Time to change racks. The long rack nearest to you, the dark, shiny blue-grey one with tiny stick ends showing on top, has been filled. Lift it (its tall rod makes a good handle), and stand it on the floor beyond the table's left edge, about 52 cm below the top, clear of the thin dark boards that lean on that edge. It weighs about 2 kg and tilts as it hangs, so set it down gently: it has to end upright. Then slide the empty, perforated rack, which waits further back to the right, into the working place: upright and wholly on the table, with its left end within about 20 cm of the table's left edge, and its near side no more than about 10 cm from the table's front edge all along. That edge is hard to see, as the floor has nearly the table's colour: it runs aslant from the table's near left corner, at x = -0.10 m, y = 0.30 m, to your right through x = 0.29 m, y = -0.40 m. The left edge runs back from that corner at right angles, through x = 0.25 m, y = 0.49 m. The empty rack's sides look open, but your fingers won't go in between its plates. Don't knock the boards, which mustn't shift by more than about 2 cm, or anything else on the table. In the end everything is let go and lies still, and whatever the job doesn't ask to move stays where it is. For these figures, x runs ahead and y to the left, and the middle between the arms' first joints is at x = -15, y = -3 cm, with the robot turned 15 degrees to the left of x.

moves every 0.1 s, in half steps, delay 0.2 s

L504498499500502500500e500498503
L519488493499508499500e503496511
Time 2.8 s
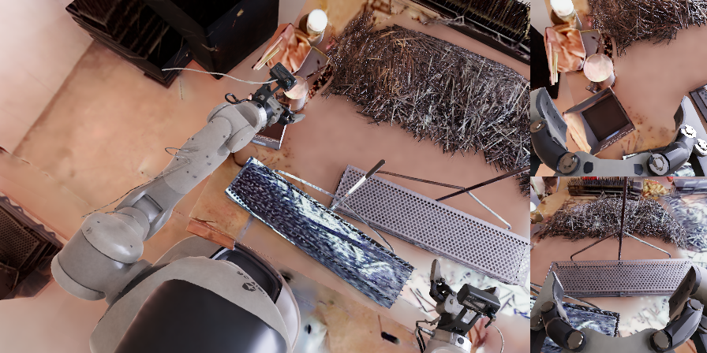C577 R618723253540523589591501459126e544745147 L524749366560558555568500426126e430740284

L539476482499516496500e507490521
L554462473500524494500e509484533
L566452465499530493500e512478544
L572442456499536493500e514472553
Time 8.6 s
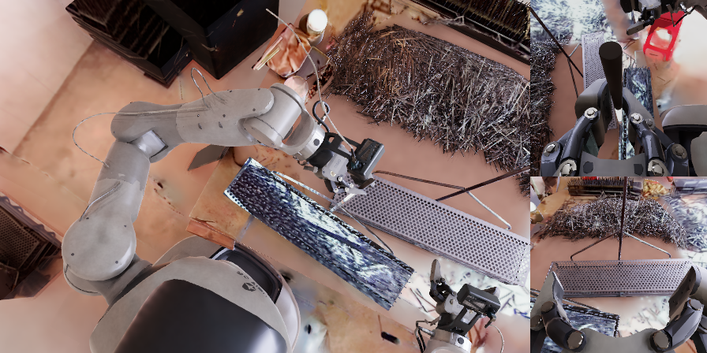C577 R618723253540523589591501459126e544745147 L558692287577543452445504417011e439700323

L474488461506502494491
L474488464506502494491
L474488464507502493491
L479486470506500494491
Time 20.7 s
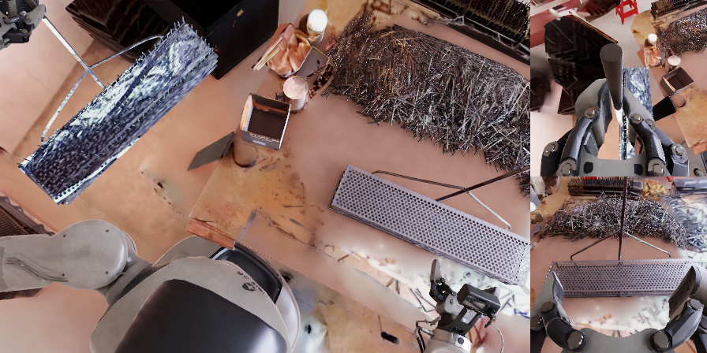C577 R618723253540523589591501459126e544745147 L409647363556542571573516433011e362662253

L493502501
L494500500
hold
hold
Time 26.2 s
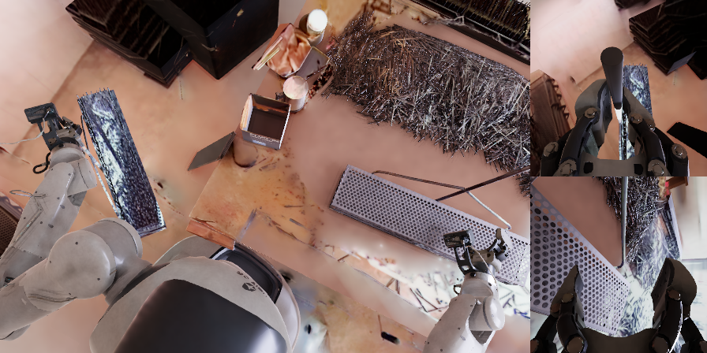C577 R659769276543542580560420510084e577732169 L362760354458544579590515540011e374706231

L514548509503498503491
L511548509503498503491
L511548509503498503491
L513550510501498504491e532546513
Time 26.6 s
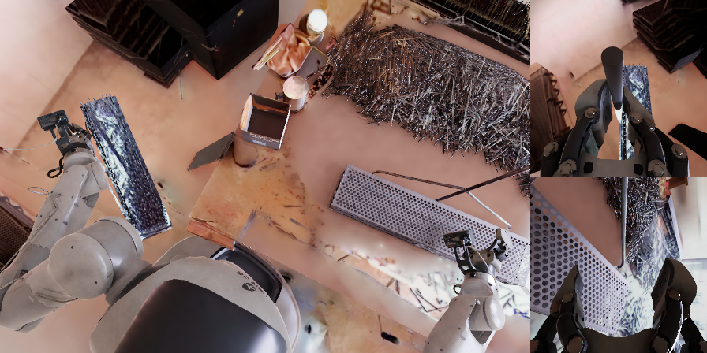C577 R659769276543542580560420510084e577732169 L362771354455544578589514544011e377712234

L513550510501498504491e537548512
L513550510503498503491
L514548512503498503491
L515546513
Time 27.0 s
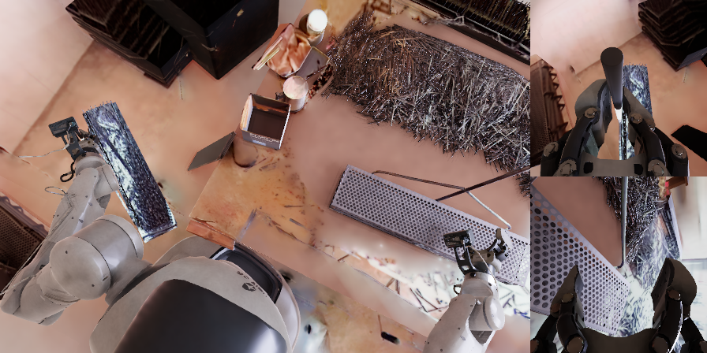C577 R659769276543542580560420510084e577732169 L362786354450544575586515549011e384722237

L515546513503500503491
L512546513
L512546513504502504491
L511546514504502504491
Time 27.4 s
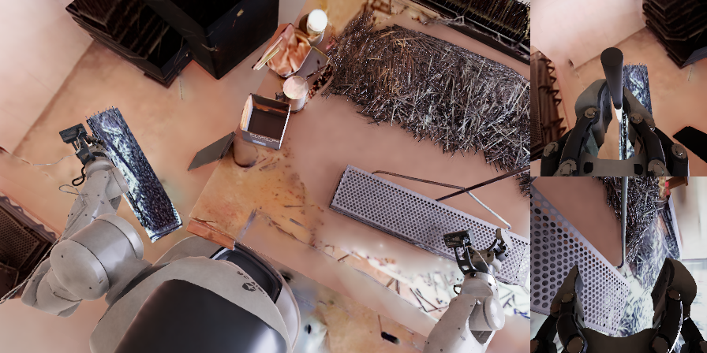C577 R659769276543542580560420510084e577732169 L362798353448544573584515551011e390728240

L512522516
L512516516
L512516519504504504491
L512516516
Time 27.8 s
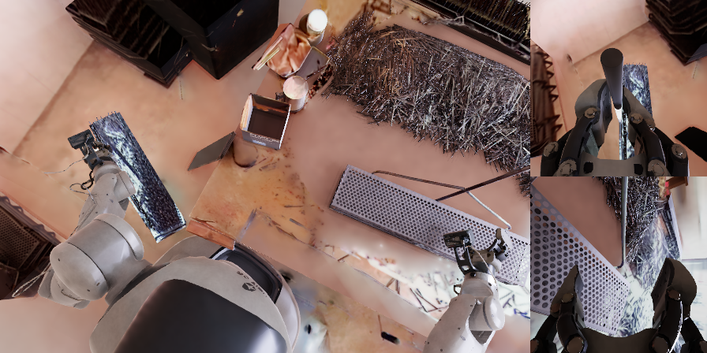C577 R659769276543542580560420510084e577732169 L362807353447544572584515553011e394733243

L512510516
L510506519503504503491
L511506517
L512498519
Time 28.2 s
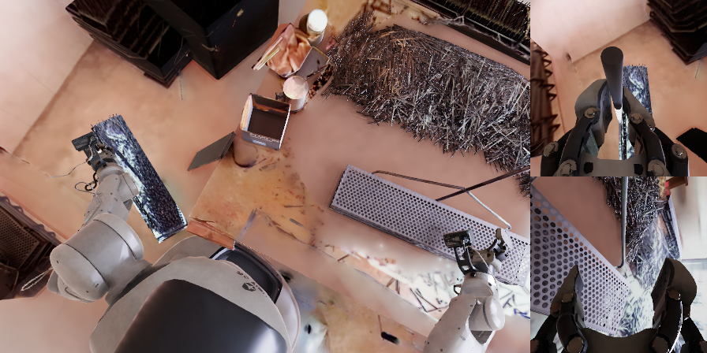C577 R659769276543542580560420510084e577732169 L362813353446544572583515554011e397735246

L512496519503504503491
L511496517504504504491
L511498517504506504491
L511494517503506503491
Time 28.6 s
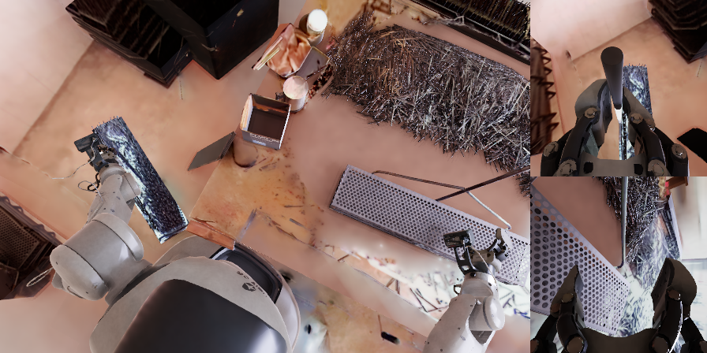C577 R659769276543542580560420510084e577732169 L362816353445544571582515555011e399736248

L511490517503506503491
L511490520503506503491
L511488520503506503491
L511486520503506503491
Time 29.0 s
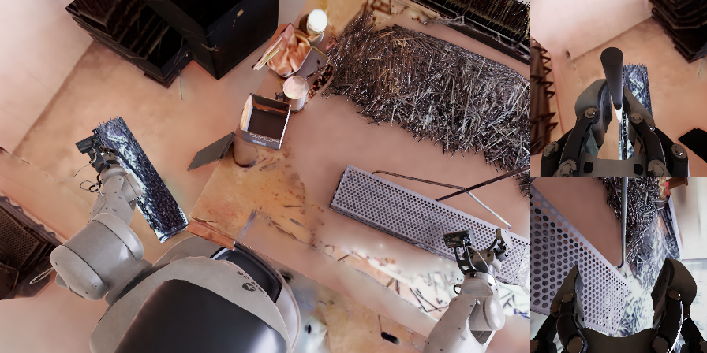C577 R659769276543542580560420510084e577732169 L362818353445544571582515555011e400737249

L511482520503506503491
L510482519504506504491
L510482519504506504491
L510482519503506503491
L508484517
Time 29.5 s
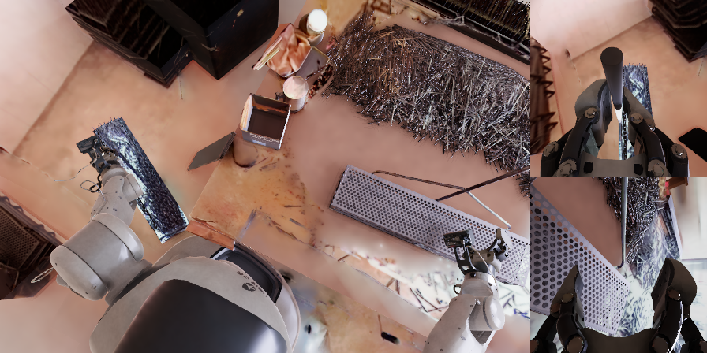C577 R659769276543542580560420510084e577732169 L363819353445544571582515555011e401737250

L504490510
L501496504
hold
hold
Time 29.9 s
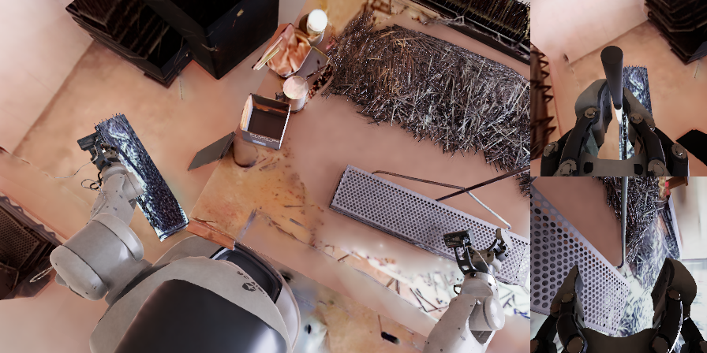C577 R659769276543542580560420510084e577732169 L364817355446542573584515553011e400737250

hold
L500506500
L500512500
L500514500
L501514501
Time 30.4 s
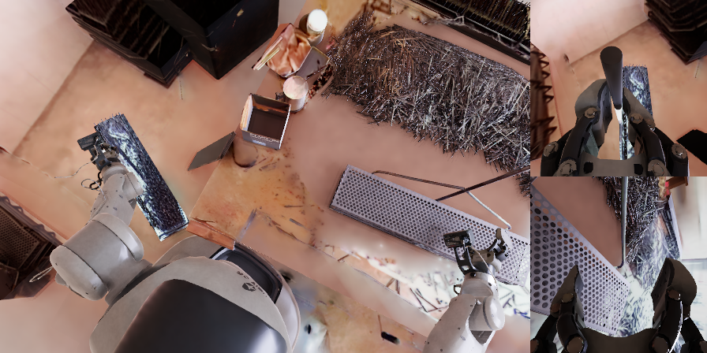C577 R659769276543542580560420510084e577732169 L364818355446543573583516553011e400737251

L501514501
L501514501
L501514501
L501516501
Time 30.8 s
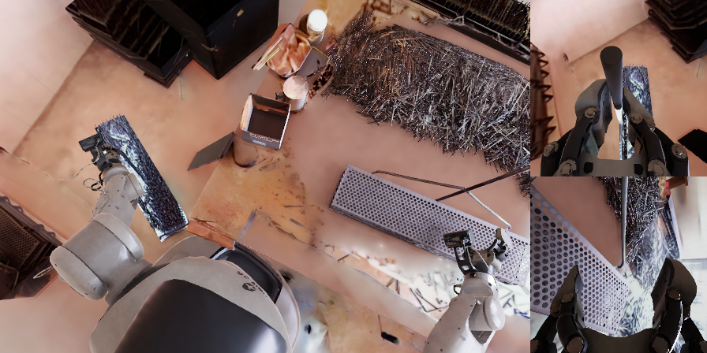C577 R659769276543542580560420510084e577732169 L364820355446542573583516553011e402738252

L501516499
L503520497
L500500500500500500491
L500500500
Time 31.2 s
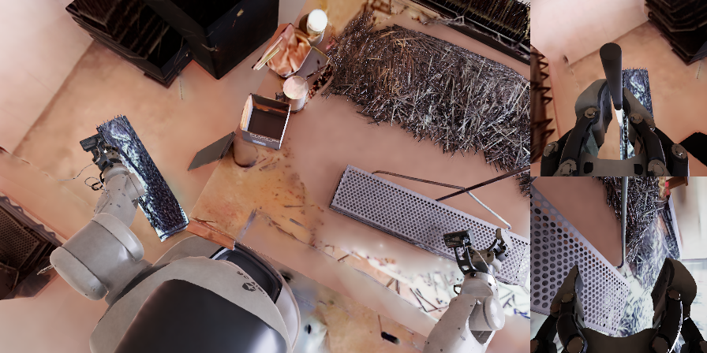C577 R659769276543542580560420510084e577732169 L363821356446540574583516553011e403738254

hold
hold
L497504497
L492504494501500499491
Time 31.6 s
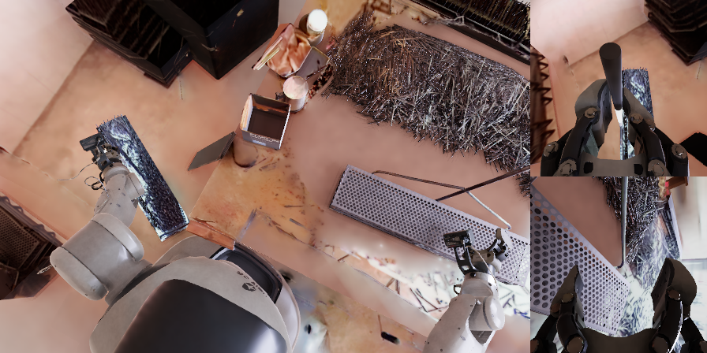C577 R659769276543542580560420510084e577732169 L363821356446541573583516553011e402738254

L482506487504500496491
L472508482504500493491
L464510477504498493491
L457512472503498492491
L454514469504498490491
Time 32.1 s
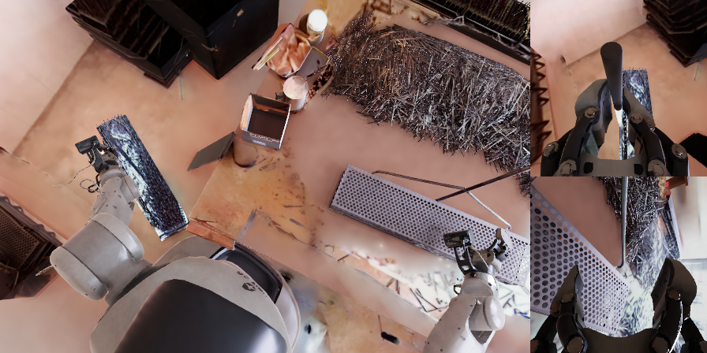C577 R659769276543542580560420510084e577732169 L359821354448540575584511552011e401738253

L453516468504498490491
L453516468504498490491
L453518468503498492491
L468514475500498494491
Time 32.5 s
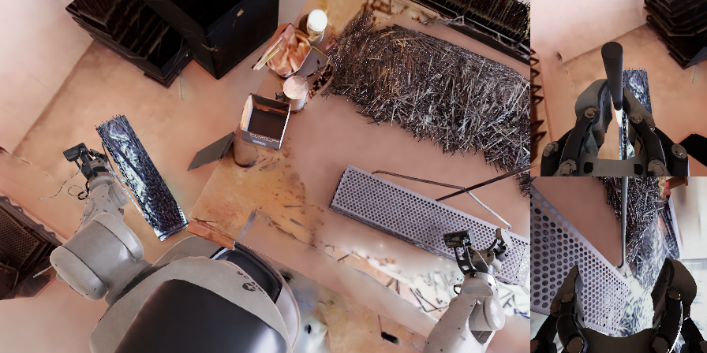C577 R659769276543542580560420510084e577732169 L351823350451540577585503552011e400737253

L472514477500496494491
L474514478502498493491
L472514477502498493491
L481512483
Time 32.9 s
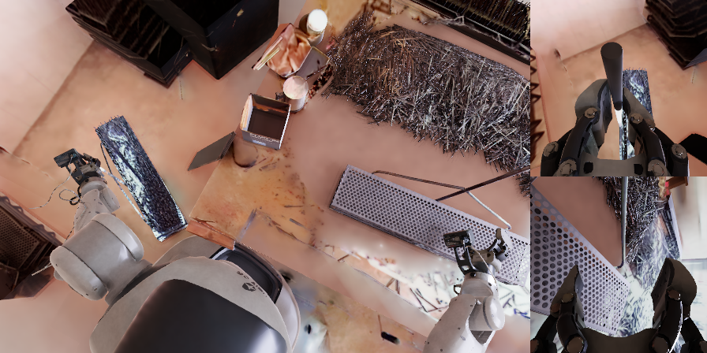C577 R659769276543542580560420510084e577732169 L346825347452541578585500552011e399736254

L483512483501496496491
L483512483501496496491
L483512483500496494491
L483512483500498494491
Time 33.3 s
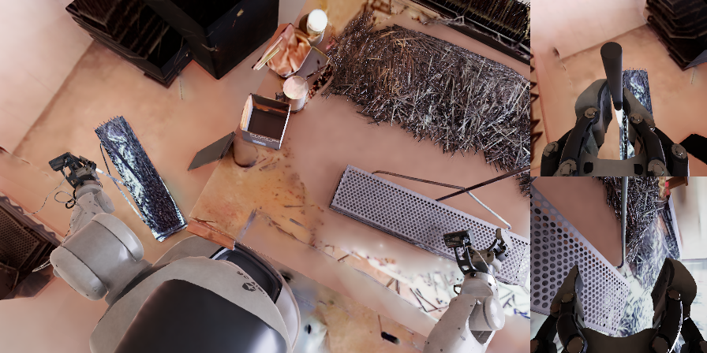C577 R659769276543542580560420510084e577732169 L343826345453540579585497552011e398736256

L486510486
L489510486
L489510486501496496491
L490510487
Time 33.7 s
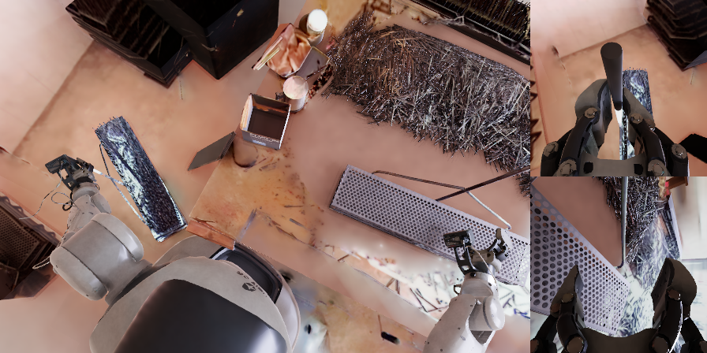C577 R659769276543542580560420510084e577732169 L341826344454540579585495552011e398736258

L495510489
L497508491
L499508490
L499508490
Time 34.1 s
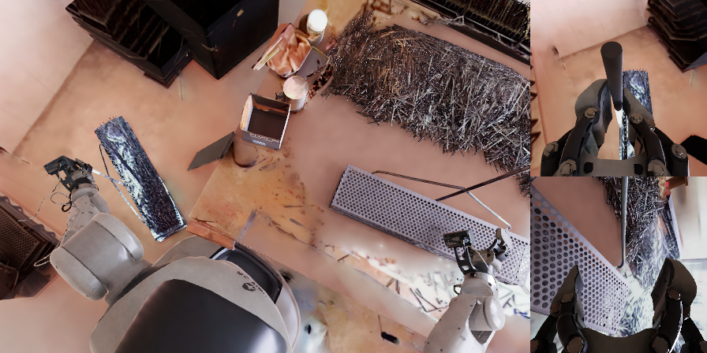C577 R659769276543542580560420510084e577732169 L340827343453540579585494553011e398736259

L499508490
L499508490
L499506493
L500506494
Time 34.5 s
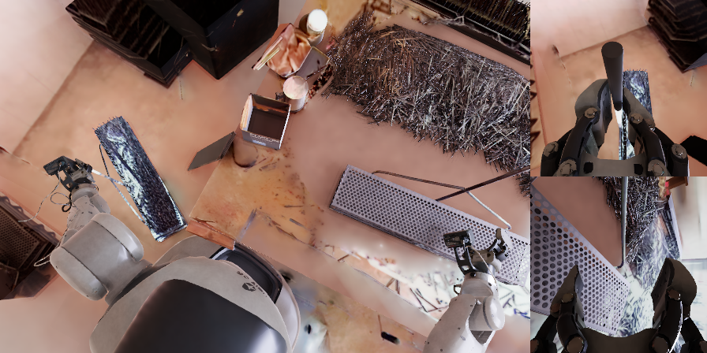C577 R659769276543542580560420510084e577732169 L340827343453540579584494553011e398736259

L501506496
L501504496
L503504497
L503504497
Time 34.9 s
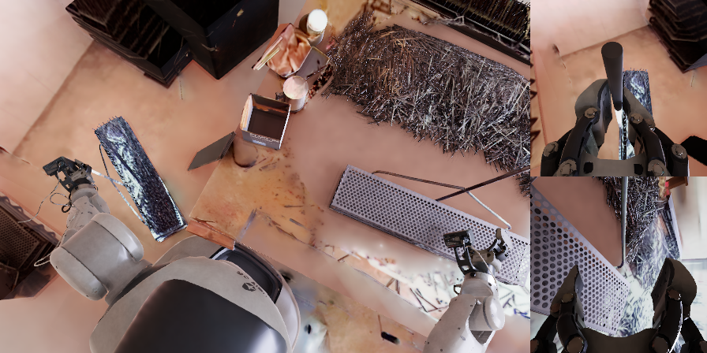C577 R659769276543542580560420510084e577732169 L339827343453540579584494554011e398736259

L503504497497502500540
L503504497497502500540
L503502497499500499533
L501504496500500500513
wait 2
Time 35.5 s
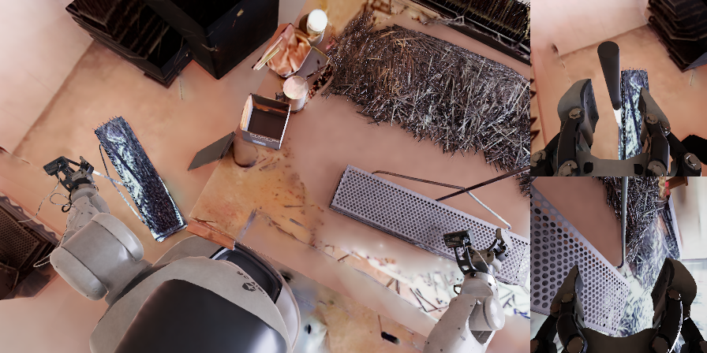C577 R659769276543542580560420510084e577732169 L340827343453540579584493553049e398736259

L501498504
hold
R503502506499500499484 L503496494500500500529
R507504513499500499484 L507494487500500500529
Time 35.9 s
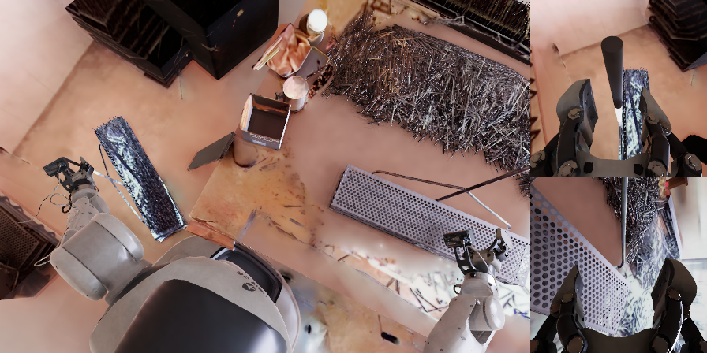C577 R659769276543542580560420510084e577732170 L340827343453540579584493553050e398736257

R514510529500500500475 L516486468500500500540
R519514537500500500483 L521478455500500500530
R522518546500500500477 L524464450500500500540
R524518549500502500485 L524452450500498500528
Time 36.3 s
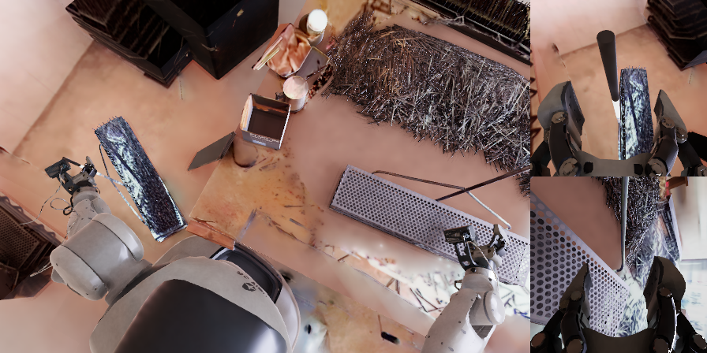C577 R662771281543543580559420511056e578731176 L343825338454541579585494553099e397735248

R522514540500502500491 L518456461500498500516
R519512534 L516452465
R522514534 L519442465
R514510526 L512456472
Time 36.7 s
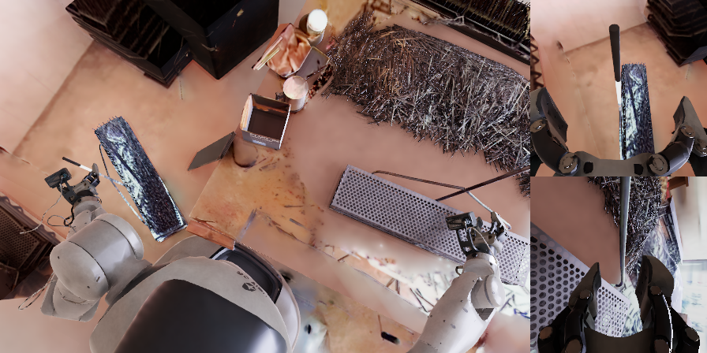C577 R666775289544542579559420510042e580729188 L348816330453541578584494553126e396730233

R511504517 L505470482
R510506513 L503474486
R504504510500500500460 L502484487
R503500503500500500460 L497494494
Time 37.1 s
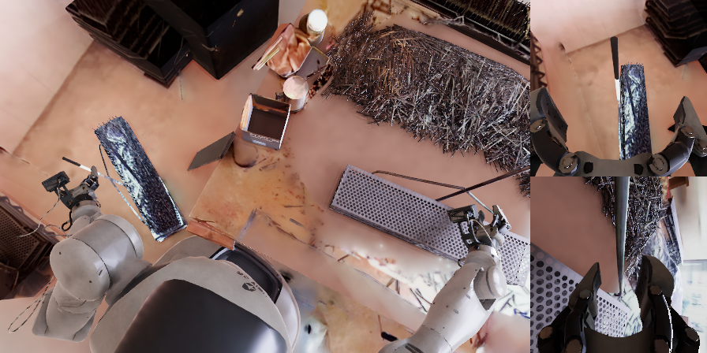C577 R668776294544542579559420510042e581725196 L351809326453541578584494553126e396726225

R503500497499500499471 L497500497
R500502497499500499491 L496500499
R499502499500500500493 L496500499
R499502499500500500493 L496500499
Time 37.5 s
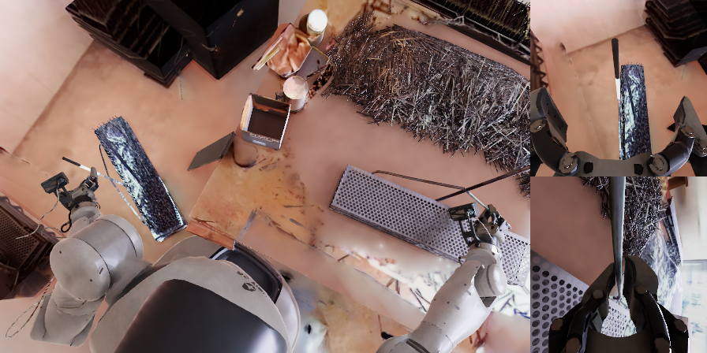C577 R668776294544542579559420510008e581724198 L351808325453541578584494553126e396725223

R499502499499500501493
R496504499
R493502498
R485502495
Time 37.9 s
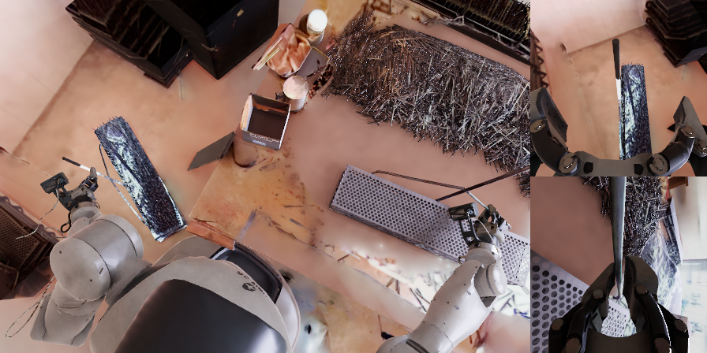C577 R668776294544542579559420510008e580725196 L350808325453541578584494554126e396725223

R476502495
R466502496
R458502499
R449504499
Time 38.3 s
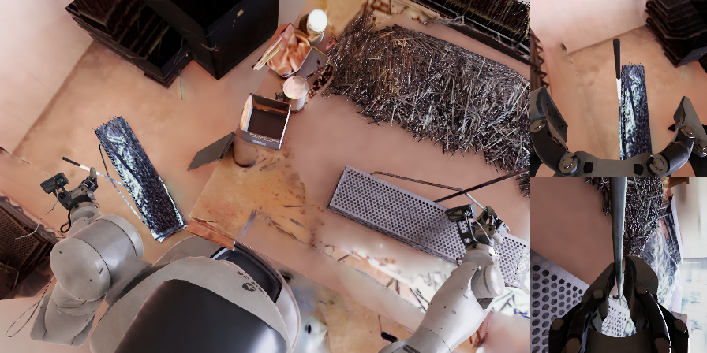C577 R666776292545543578559420510008e580728193 L350808325453541578584494554126e396725223

R443504499
R439504497
R439504497
R439504497501498501493
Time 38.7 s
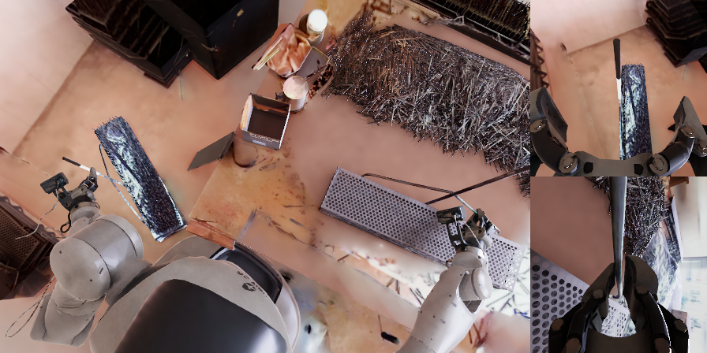C577 R658776291546542578559420509008e576733184 L350808325453541578584494554126e396725223

R439504497
R439504497
R439504497
R439504497
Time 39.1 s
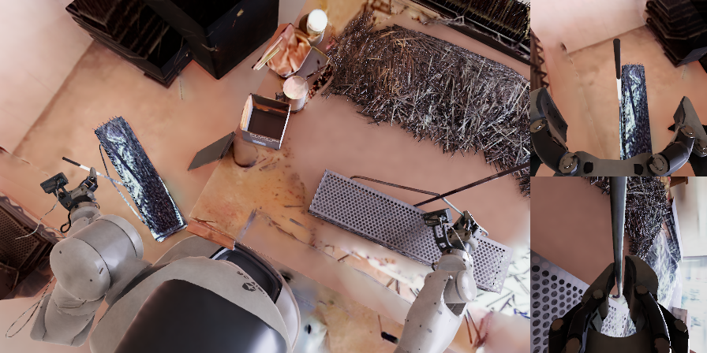C577 R650776289546542578559419509008e573737177 L350808325453541578584494554126e396725223

R438504496
R436504497
R436504497
R438504496
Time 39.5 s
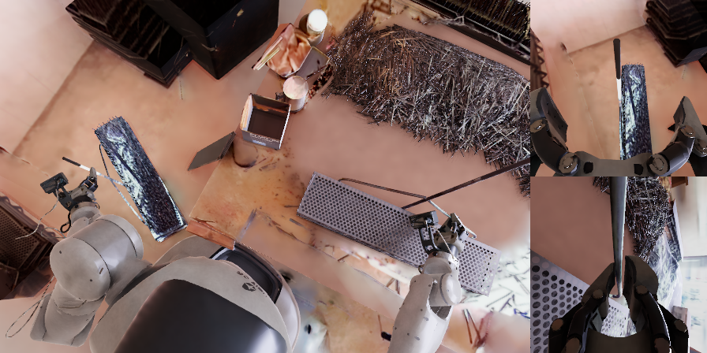C577 R640776287547542578558419509008e569739171 L350808325453541578584494554126e396725223

R438504496500498503493
R438504496
R436504497
R436504497
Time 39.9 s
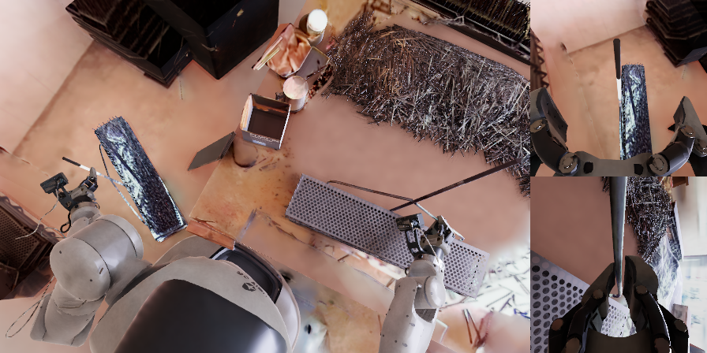C577 R631776285547542577558419508008e565741166 L350808325453541578584494554126e396725223

R436504497
R438506496
R438504496
R435506496
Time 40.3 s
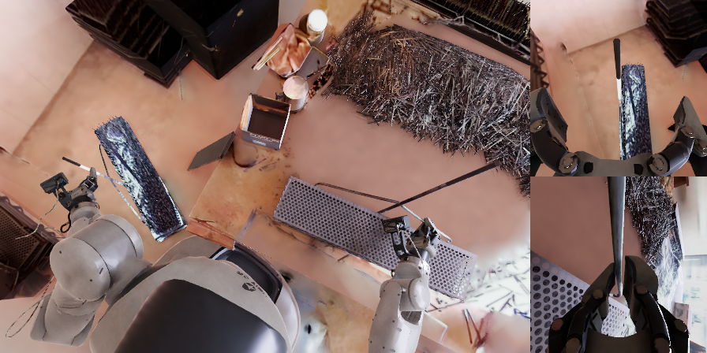C577 R621776284547542578559419508008e561743161 L350808325453541578584494554126e396725223

R435506496501498501493
R434506497
R431506497
R431506497
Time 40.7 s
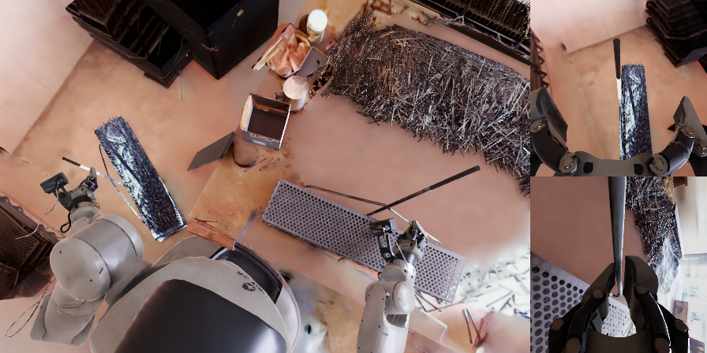C577 R612776282548541577558419507008e558744158 L350808325453541578584494554126e396725223

R431506497
R432506496
R436506497
R450506500
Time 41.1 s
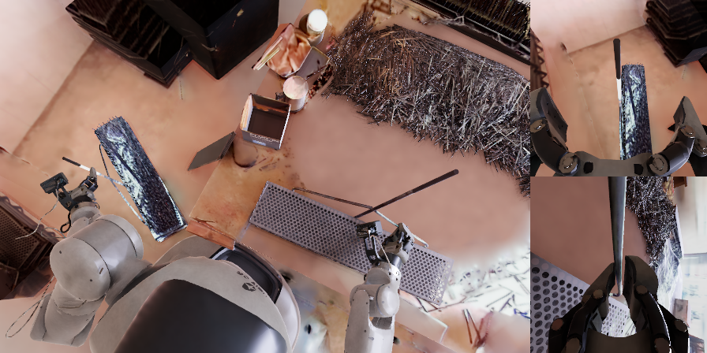C577 R602776280548541577558419507008e554744155 L350808325453541578584494554126e396725223

R456506501
R460506499
R459506501
R465506501
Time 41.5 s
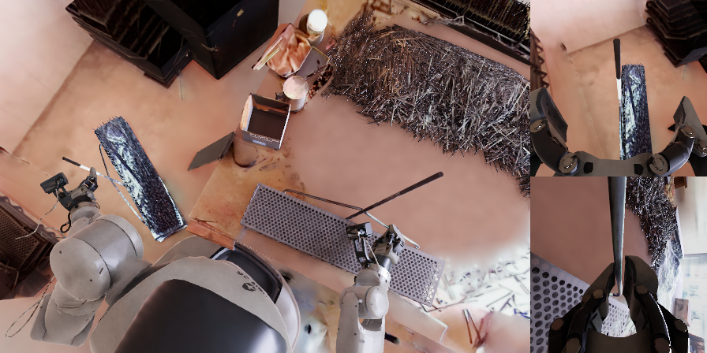C577 R598776279548541577558419507008e552744153 L350808325453541578584494554126e396725223

R467506501
R467506501
R467506501
R472506502
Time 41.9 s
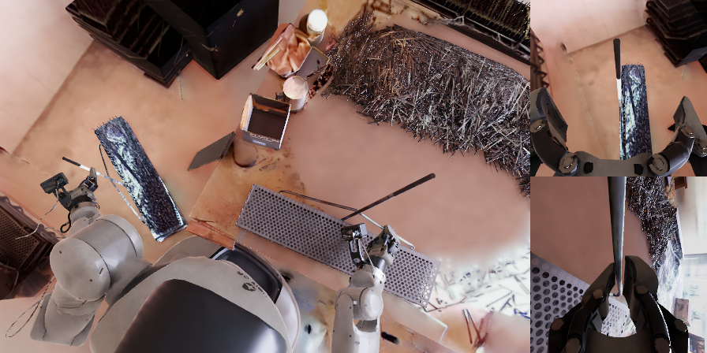C577 R594776279548541577558419507008e551745152 L350808325453541578584494554126e396725223

R472506502
R472506502
R474506502
R479506504
